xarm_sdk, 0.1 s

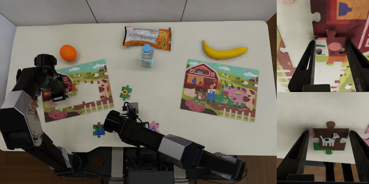R 147 49 13, 1 0 -100, 11 -99 0, 59. L 311 366 17, -1 0 -100, 98 22 -1, 44. Camera 147 -2 849, 19 5 -98, 1 -100 -5
right.set_servo_cartesian([146.6, 49.4, 13.2, -179.9, -0.3, 6.2])
right.set_gripper_position(518)
left.set_servo_cartesian([310.6, 366.4, 16.8, -179.7, -0.1, 102.7])
left.set_gripper_position(381)

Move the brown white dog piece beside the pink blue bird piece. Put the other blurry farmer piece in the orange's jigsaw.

right.set_servo_cartesian([146.6, 49.4, 13.2, -179.9, -0.3, 6.3])
right.set_gripper_position(511)
left.set_servo_cartesian([310.5, 366.8, 15.8, -179.6, 0.3, 102.6])
left.set_gripper_position(512)
